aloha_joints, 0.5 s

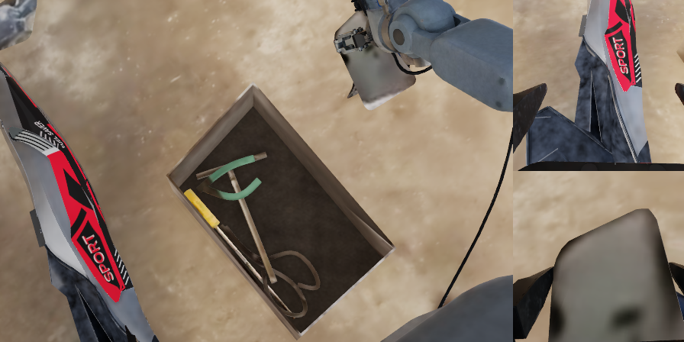R joints -31 41 -25 56 78 -28 10, 565 -487 81, 48 -8 -87, -17 -99 -1, 95. L joints 114 -72 -29 -122 -12 14 -3, 306 217 225, 81 -11 -58, -14 -99 0, 101. Camera 126 42 1219, 26 -17 -95, -55 -84 0
[1.989, -1.265, -0.513, -2.138, -0.211, 0.248, -0.048, 1.00, -0.543, 0.724, -0.432, 0.977, 1.354, -0.492, 0.181, 0.94]

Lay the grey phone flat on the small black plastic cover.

[1.989, -1.265, -0.513, -2.138, -0.211, 0.248, -0.048, 1.00, -0.457, 0.849, -0.491, 0.657, 1.270, -0.437, 0.006, 0.53]
